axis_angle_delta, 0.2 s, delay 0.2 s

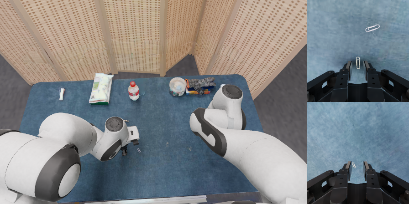R 389 -324 187, 1 1 -100, -57 -82 -1, 24. L 346 93 29, 1 1 -100, -97 -24 -1, 24. Camera 32 -46 1084, 49 -2 -87, -2 -100 1

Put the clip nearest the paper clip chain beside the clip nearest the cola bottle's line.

left position: 0.0 -0.2 -1.0; rotation: -0.54 0.84 0.02 0.6; gripper: 2.4
